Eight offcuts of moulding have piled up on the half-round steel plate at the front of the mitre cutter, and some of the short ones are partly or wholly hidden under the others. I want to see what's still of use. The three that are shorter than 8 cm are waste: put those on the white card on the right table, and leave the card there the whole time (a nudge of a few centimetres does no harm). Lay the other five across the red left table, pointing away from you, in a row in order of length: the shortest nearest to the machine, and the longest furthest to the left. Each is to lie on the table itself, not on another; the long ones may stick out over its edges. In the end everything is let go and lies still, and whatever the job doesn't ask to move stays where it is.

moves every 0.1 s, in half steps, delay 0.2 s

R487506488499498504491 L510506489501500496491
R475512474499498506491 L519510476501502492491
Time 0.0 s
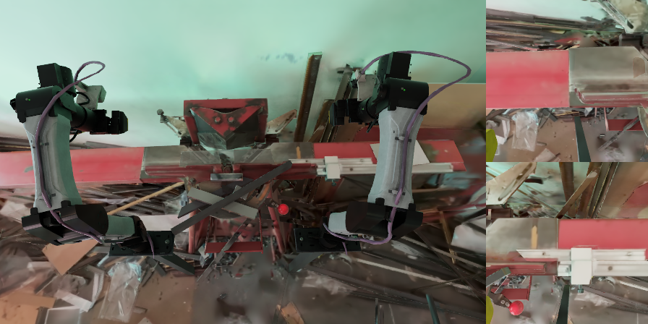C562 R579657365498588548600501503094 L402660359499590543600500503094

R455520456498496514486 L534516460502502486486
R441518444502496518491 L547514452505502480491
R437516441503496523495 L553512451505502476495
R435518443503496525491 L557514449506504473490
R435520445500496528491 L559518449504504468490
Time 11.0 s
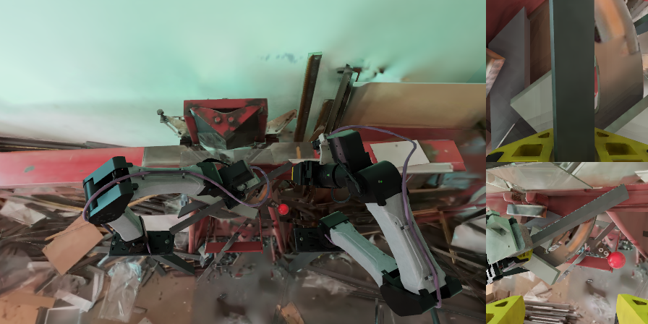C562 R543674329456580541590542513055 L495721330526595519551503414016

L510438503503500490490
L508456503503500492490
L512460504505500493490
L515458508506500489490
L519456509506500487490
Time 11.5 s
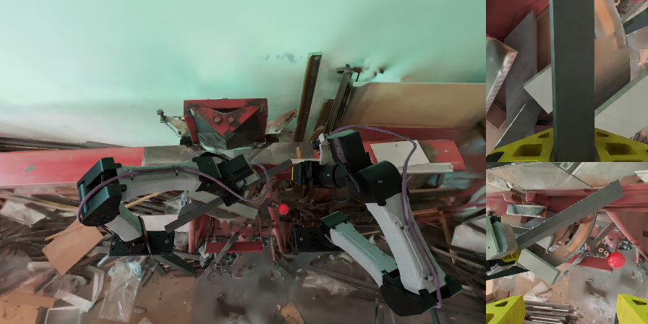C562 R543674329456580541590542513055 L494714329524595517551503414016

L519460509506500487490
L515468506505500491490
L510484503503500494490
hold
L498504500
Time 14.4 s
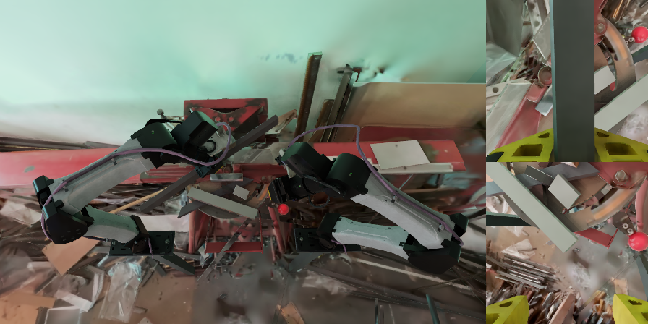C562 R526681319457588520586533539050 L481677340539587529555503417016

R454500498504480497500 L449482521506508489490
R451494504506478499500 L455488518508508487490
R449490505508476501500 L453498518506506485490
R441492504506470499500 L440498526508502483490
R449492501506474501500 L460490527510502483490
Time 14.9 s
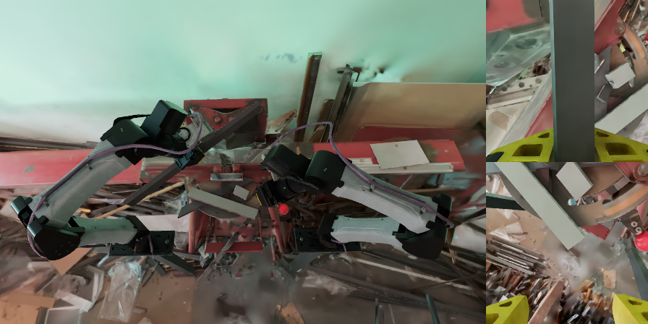C562 R519686318462592513583527549050 L468673345544583533557502418016

R451494504504472501495 L466488526513504482490
R449492505504470503495 L464492529513506480490
R440496510504466499500 L445498535513500478490
R451496508504472501500 L462494527512502483490
R454498510504470501500 L469494524515506482490
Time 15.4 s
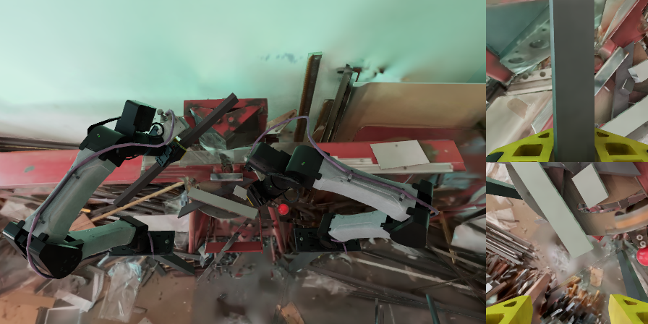C562 R511689319467594508575521563045 L451674351547578541565501424016

R454498512504468501500 L466494526517506482490
R447502517504464499500 L445500533517502480490
R456500512504470501500 L462496527514504484490
R459502517504470501500 L469496524514506484490
R459502521504470501500 L464498525516506484490
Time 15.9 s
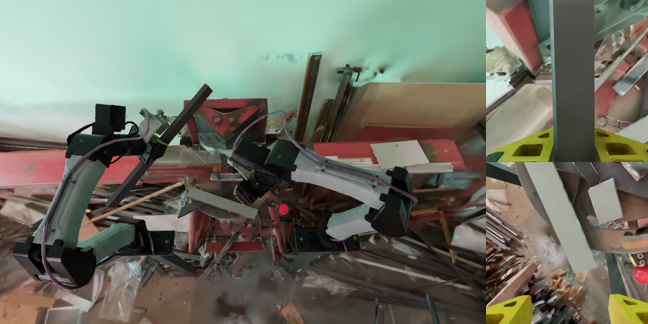C562 R504692322471596504565517574045 L439676355547574549572500430016

R452506528504466499500 L448504529514500484490
R461504519504472499500 L462500525514502488490
R465506522504470499495 L464502525512504487490
R465508524506468499495 L458506527512504487490
R460514531506466497500 L441514531510498487490
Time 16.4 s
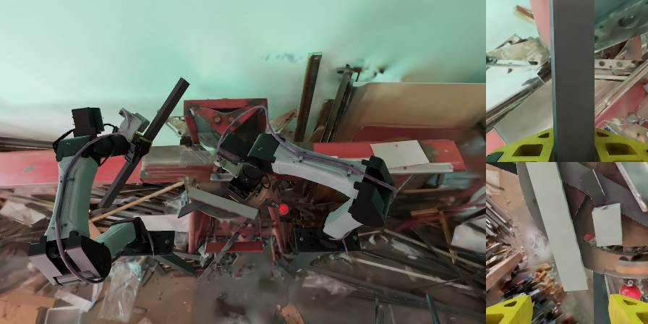C562 R498695326475597501553513584044 L426678359545569556577501436016

R469512524504472499500 L458512525510502489490
R468514526506472499500 L463510523509504491490
R470518528506470499500 L457508522509502491490
R463524535508466497500 L438514526507496491490
R470520528506472497500 L455508522507498491490
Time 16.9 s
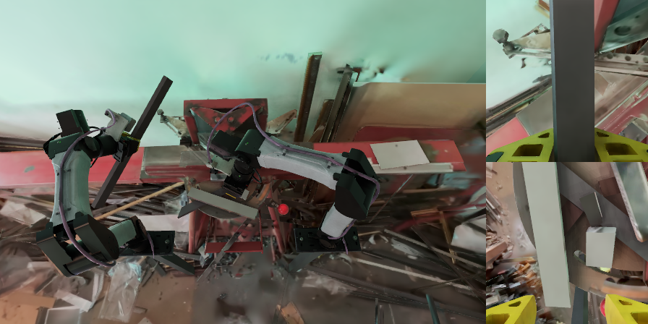C562 R494700330479598499539509592041 L414682362542568560582501442016

R474524527508472497500 L457506522507500493490
R474530527508470499500 L452504524507498495490
R473540533510468497500 L434508527505494495490
R476532527508476497500 L448500527506496497490
R481526520508480499500 L446496529506496499490
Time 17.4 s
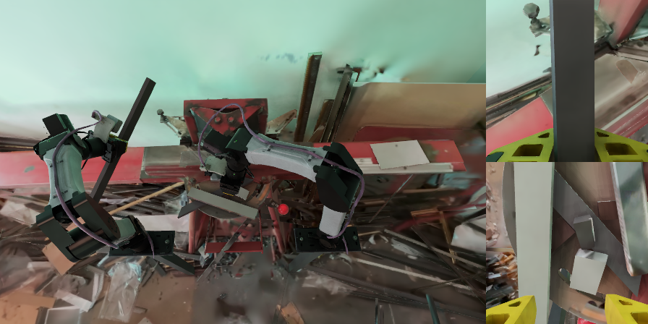C562 R490707335483598498523506597041 L401688364536570562587499450016

R482520514508484501500 L440498526504494501490
R484524512506486501500 L422506528500490502490
R489526507504488499500 L439508522500492502490
R496522501502492498500 L439512520496492501490
R500514500 L435512518494492501490
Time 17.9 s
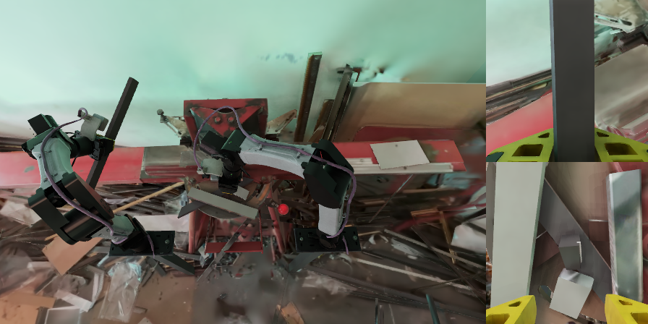C562 R487712338483599501512501599041 L388691368530572562591498458016

R500510498 L419516519492488503490
R500508498 L438514514494490501490
R501508496 L440518510492490501490
R503508496 L436520512490490501490
R503506496 L417524515488486500490
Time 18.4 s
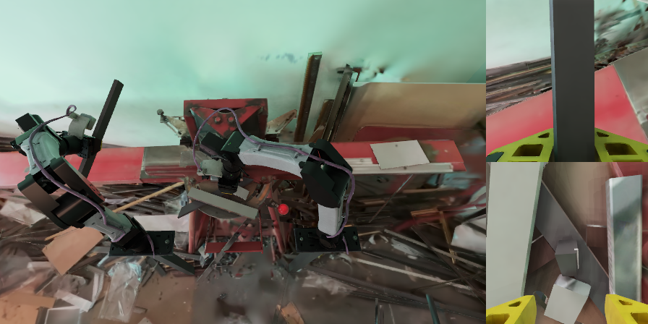C562 R487713339483598501510500599041 L375696370522577560594499467016

R502506498 L436520510490490499490
R500504498 L439524506488490498490
L437526506488488498490
L422530508486486498490
L441526504488488496490
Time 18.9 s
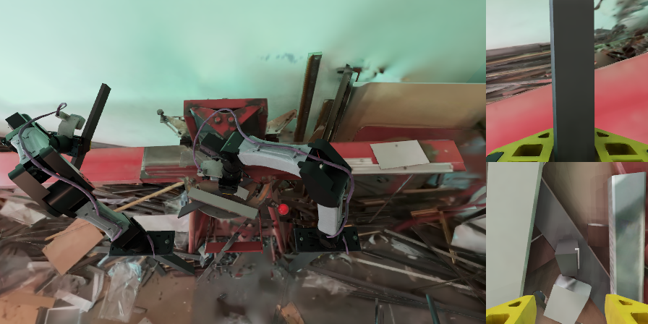C562 R487714338484599501510501600041 L360700371513583554597501475016

L441530502488488496490
L439532500489486494490
L425538504487484494490
L439532500489486492490
L444538497489486492490
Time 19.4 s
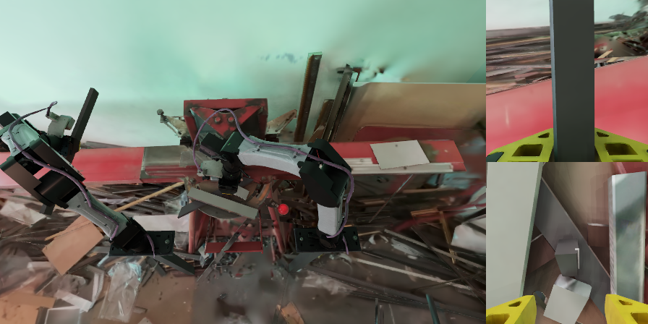C562 R487714338484599501510501600041 L347705372507587549598502483016

L446540495489486490490
L434548499491486493490
L448542497493488491490
L452552494493488491490
L456554496495488491490
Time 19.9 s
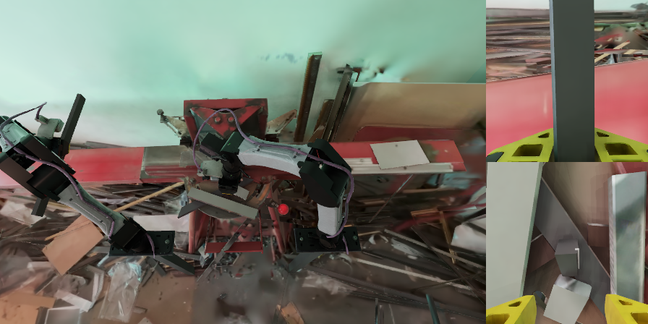C562 R487714338484599501510501600041 L332713372502590543600501492016

L453556502497488494490
L462548501499490494490
L474544501501492494490
L483538504503492496490
L487538506503494496490
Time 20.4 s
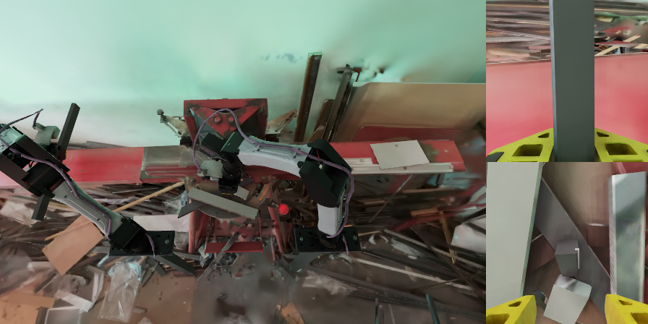C562 R487714338484599501510501600041 L326722371501592540600499498016

L492540503501494494490
L500548498499496492490
L506550497499498490490
L509548495499498490490
L509544495499498490490
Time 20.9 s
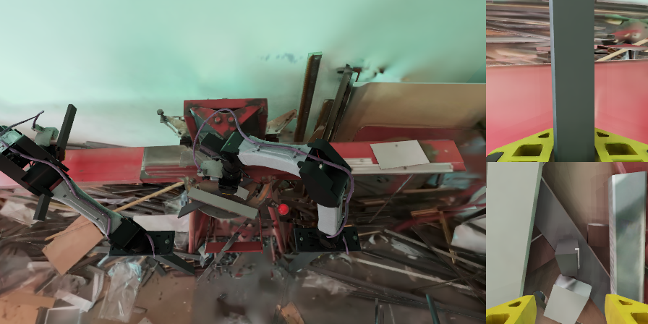C562 R487714338484599501510501600041 L323725372498591541600502500016

L508542497499498490490
L506542497499498490490
L509538495499498490516
L511534495499498490516
L511530493499498490514
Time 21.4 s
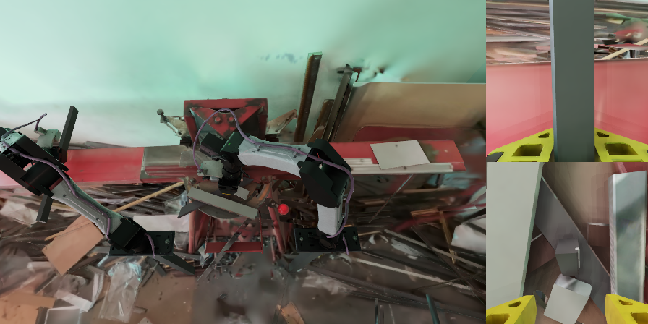C562 R487714338484599501510501600041 L322728372497591541600502501017

L515532492498498488500
L520534489496500485500
L520534489496500485500
L520534489496500485500
L520530489496500485500
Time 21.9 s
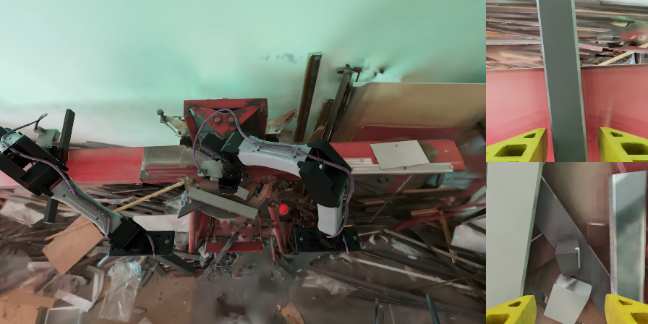C562 R487714338484599501510501600041 L321728373496590543600504501031

L517522492497500490500
L511510495499500494500
L506502501
L504498503
L504498503
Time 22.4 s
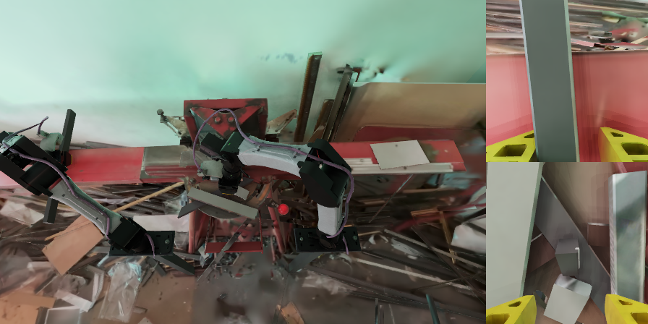C562 R487714338484599501510501600041 L323732371500591541600499502031

hold
hold
hold
hold
hold
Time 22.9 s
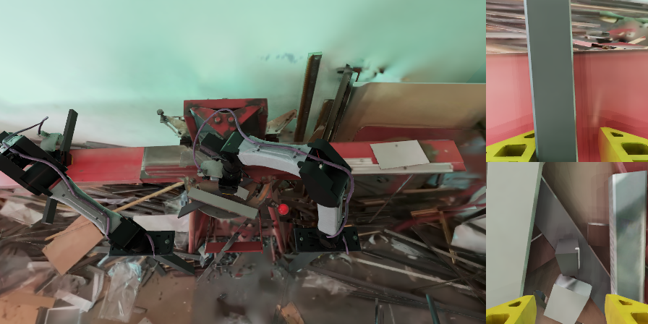C562 R487714338484599501510501600041 L324732371502591541600497502031

R496516501 L498480502
R492532501 L498460502
R488554502 L496436501
R488572500 L494414503
R488566500 L493398505
R486552500 L494386503503500506500
R486534502 L502380498503500504500
R488526502 L511378495505500505500
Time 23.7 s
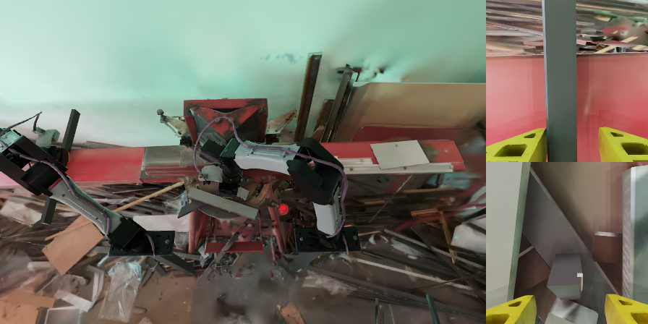C562 R486724338486599500509502600041 L324725371505592539600494502031

R492520501502500502486 L536390485504500501500
R494514499500500500486 L554400477504500499500
R496512497500500500492 L569414469504500499506
R498508498 L579430464504500497506
R496506497 L585442465503502494500
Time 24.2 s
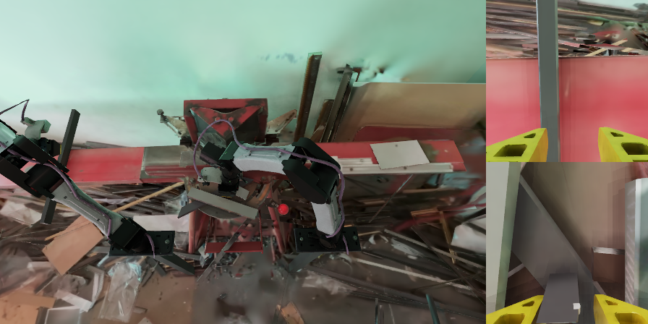C562 R485727339484599501509501600027 L328709369506591540600493502032

R498506498 L559454480
R498506498500500500473 L559458482504502499500
R500506498500502500473 L566460477504502499500
R502506498498502500486 L581458468504500497500
R502506498498502500486 L561456478506500499500
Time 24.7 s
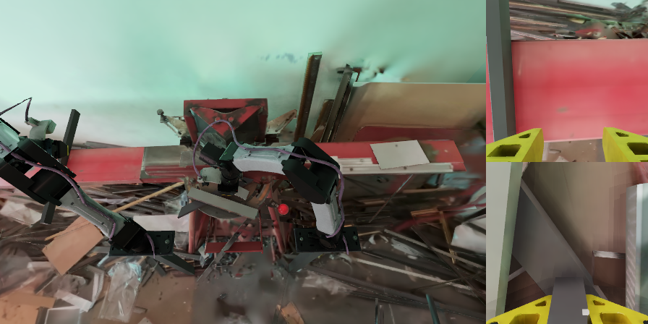C562 R485727339484599501509500600015 L342703363511591540599487502036

R502506498498500500486 L561456478508500499507
R502506498 L566462477506502497507
R502506498 L581466468505502495500
R502506498 L563466478504502499500
R502506498 L566464477506502497505
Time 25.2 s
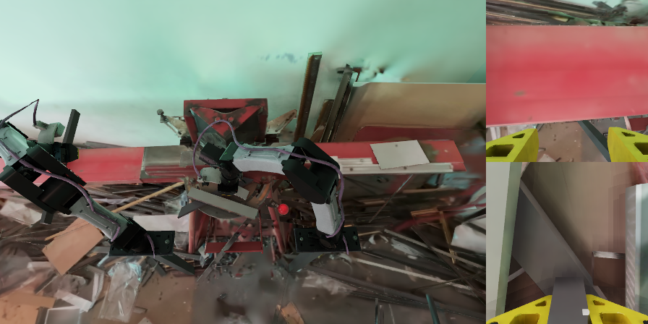C562 R484727339484599501509500600015 L355698357516590541598482501042

R504506499 L570468473505502495505
R504506499 L581468466505502493500
R502506498 L566470475505502495500
R502498498 L568468475505500495500
R502490498 L572472471505500493500
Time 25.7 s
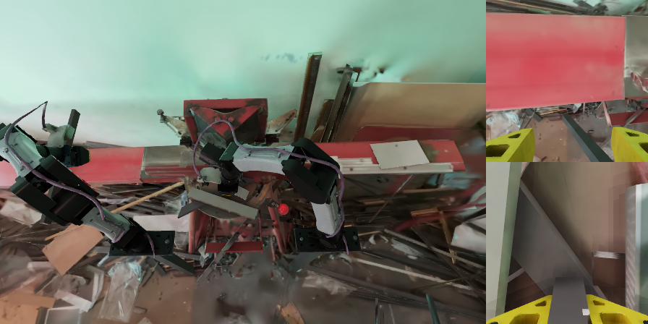C562 R484727339484599501509500600015 L369693352521588542597477500047

R502484498 L585472465503502492500
R502482498 L568472473505502495500
R502464498 L568472473505502495507
R502446498 L573476469503500492507
R500428500 L585474465503500490500
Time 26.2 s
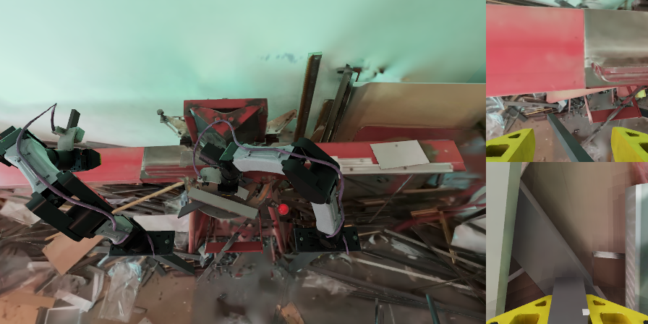C562 R485727339484599501509500600015 L382689346526586543596472499048

R496428503 L568476471503500492500
R496426503 L568476471503500492500
R498426502503500504490 L573480467501500490500
R498420502503500506490 L586478463502502488500
R496424503505500507490 L569478469503500492500
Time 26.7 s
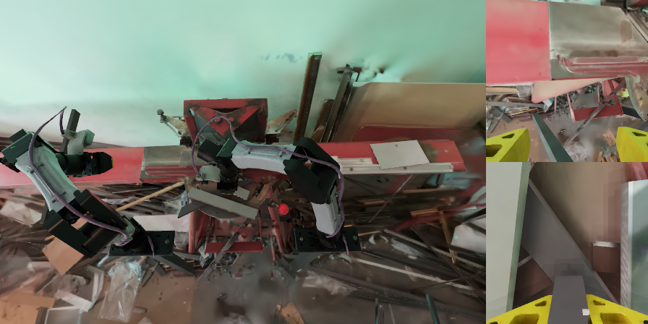C562 R485723339487599499509502600015 L395684341530584544594467498053

R496436503505500507490 L569478469503500492500
R496448503505500507490 L573482467501498490500
R496454501503500506490 L584480463501500490500
R494454503503500508490 L565484468501498490500
R494454503505500509490 L561484470501496492500
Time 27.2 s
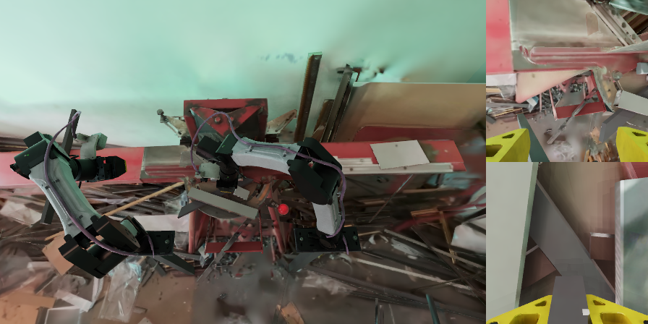C562 R485719339487599499510502600015 L409680336535582545593462496053

R494458503505500509490 L556488473499496492500
R496472503503500506490 L556490475501498492500
R498490502 L548490476501496494500
L537492481501494496500
R502506500 L522496489500494498500
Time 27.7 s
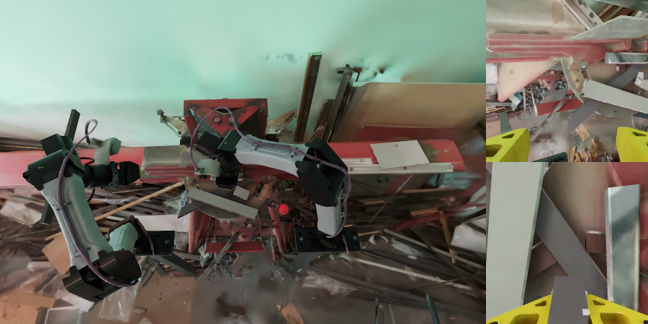C562 R485712339484599501510500600015 L422677330540580545590458494053

R500506500 L513498494500492500500
R500506500 L506500497502492502500
R500506500 L509498495505494505500
R500506500 L504500497505494507500
R500506500 L504500499507494507500
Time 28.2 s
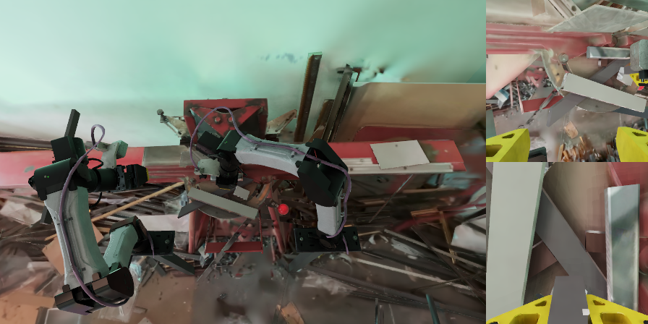C562 R485712339484599501510500600015 L428675326544578544588453495053

R500504500 L502500500507494507500
R500504500 L499500504507494507500
R500504500 L493500507507494509500
R500504500 L488500511509494509500
R500504500 L487500510509494509500
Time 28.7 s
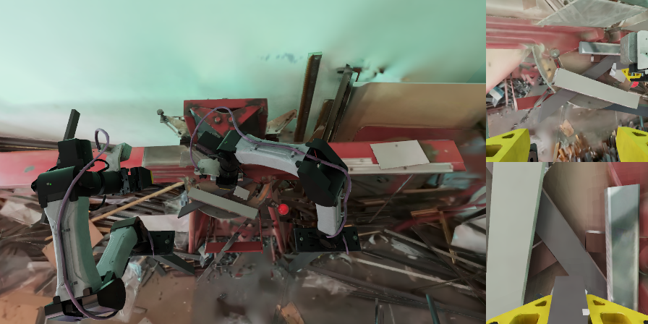C562 R485712339484599501510500600015 L432675324546578543587452495053

R500504500 L487500510511496510500
R500504500 L487500508511496510500
R500504500 L489500509509498507500
L493500507505498505500
L495500505
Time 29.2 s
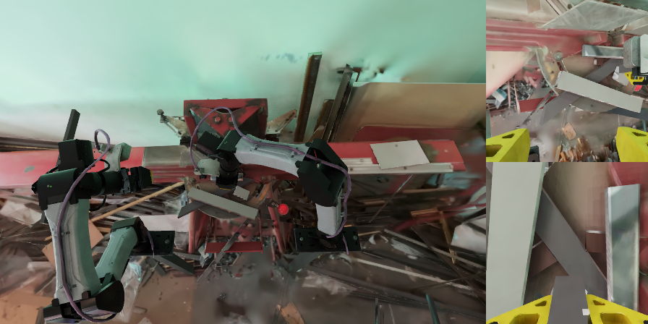C562 R485712339484599501510500600015 L431675325543578545588453496053

hold
hold
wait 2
R519502496500504500490 L512504500500508502500
R538504491500506500490 L522508499497514504500
R566506487500512500490 L536512499497522506500
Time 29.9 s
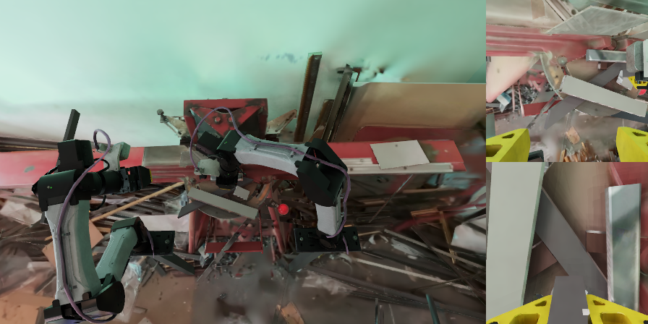C562 R485713339484599501510501600015 L430675326541578547589455495053

R582490491502516502490 L538512503497524506500
R581480499505520507490 L537514507497522508500
R580480503507522509490 L533514510499522508500
R585488501505522507490 L533516510497524508500
R589492502505522505490 L533514510499524508500
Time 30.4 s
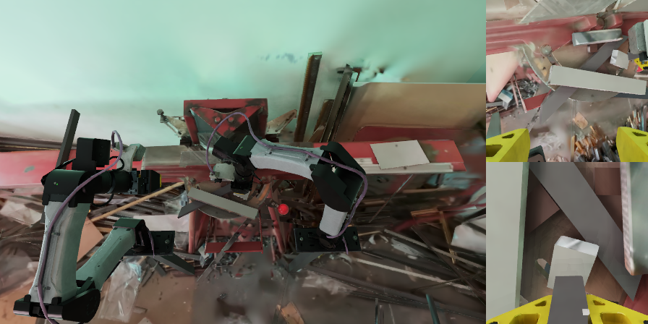C562 R499716336487599500516502599015 L438677324547580537588458478053

R562490504505516505490 L525510509499516506500
R560492504503516504490 L525510507501520508500
R568494505504518503490 L527512508501520508500
R588496504504522503490 L531514506501526510500
R566492501504516503490 L526510505501522506500
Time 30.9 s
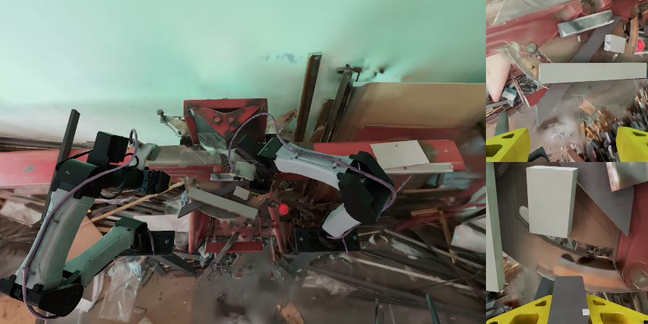C562 R514716336486599503528501596015 L443679325548583529586462465053

R566492501504514501490 L524510505501522506500
R572496502502514500490 L526510503503526506500
R593500500500518498490 L534512503503534508500
R573498498500512500490 L526510503503526506500
R569498495500510500490 L526508503505526507500
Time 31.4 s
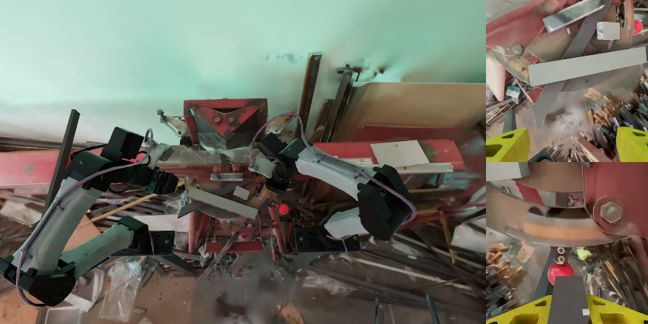C562 R528716338485599507542500591015 L448682326549585520581465452053

R573500496498512500490 L526506503507528507500
R589500498498516500490 L532508500507534507500
R565498495498510500490 L524504503505526507500
R564498492498508500490 L526504505507528505505
R568500493496508501490 L527502506507530505505
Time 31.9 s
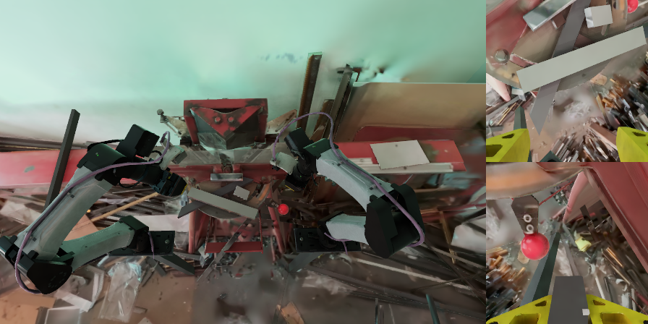C562 R544716340487599510556499583015 L453685326547587512573469439053

R585500497496514501490 L532500504509536505500
R561500494498508502490 L526496503510528503500
R555500493498504502490 L527496506510528503500
R559500496497506504490 L528498504510530503500
R577498500497514504490 L534502505510534503500
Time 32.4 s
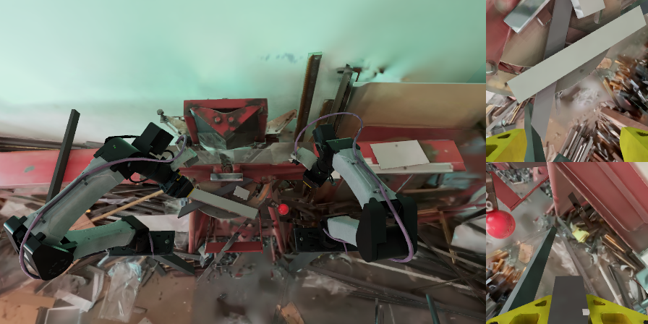C562 R559716343489599511566499575015 L458688326544590504562473426057

R555498499497508504490 L527500506510528503500
R550496505499506504490 L527498506510528501500
R557490512501508504490 L530498504510530501500
R574488520504514503490 L532504504510536503500
R554486517504508503490 L526502503510528503500
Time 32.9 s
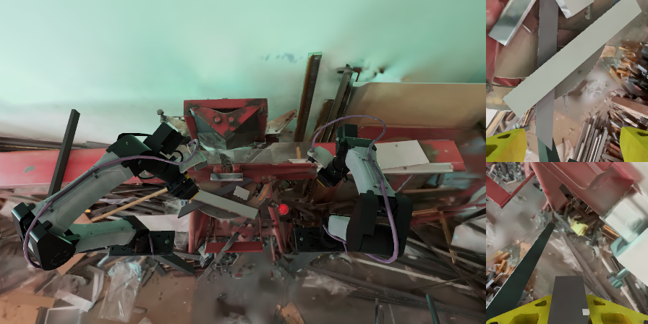C562 R573717344490599511575501566015 L462691326542591499550476417057

R552488519504506503490 L526502503510530501500
R559486524504510503490 L528502504510532501500
R575486528506516503490 L532508504510536501500
R556488522506512501490 L528504504510528501500
R553488523506510501490 L526506501510528501500
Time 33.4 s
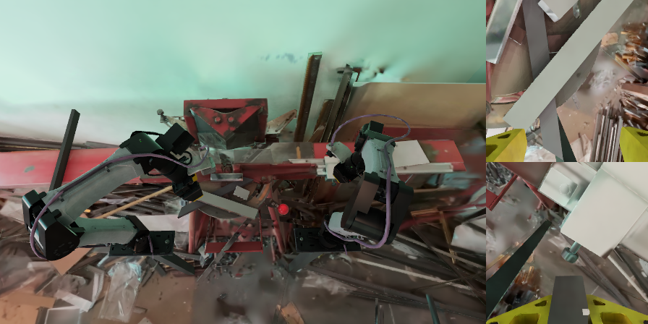C562 R587716347491599511583502556015 L466694326539592495535480408057

R559488526504512503490 L528506502510532501500
R577488530504518503490 L530514502510536503500
R558488522504514503490 L526508503508528501500
R555488524504512501490 L524510503510530499500
R559486526504514501490 L526512501510532499500
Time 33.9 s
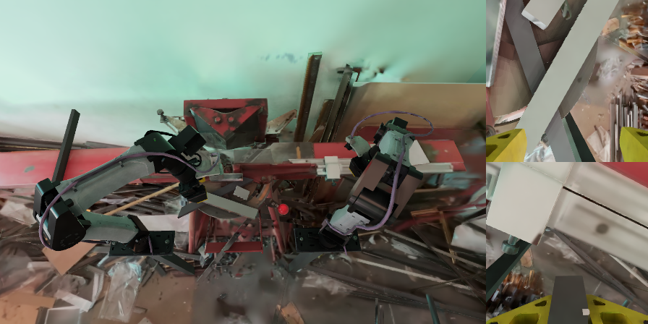C562 R602716352492599513590501544015 L470698326535593492519484403057

R576488532504518503490 L528520500510536501500
R558490522504516503490 L522516499508528501500
R554490521504516503490 L520518499508530501500
R555488524502518502490 L519524496508532501500
R575488530502522502490 L521534495508536503500
